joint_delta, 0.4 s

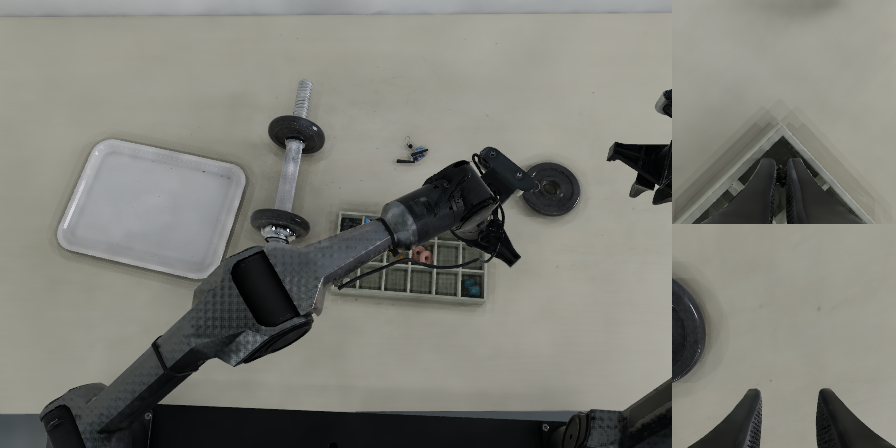R joints -20 108 -78 2 62 -2, 347 -423 107, 3 -1 -100, -33 -94 0, 26. L joints -59 146 -129 1 58 -9, 309 -191 43, 18 -28 -94, -75 -65 6, 6. Camera 0 2 855, 36 2 -93, 3 -100 -1

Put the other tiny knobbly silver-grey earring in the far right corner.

R500500500500500500499 L497502511501480502515
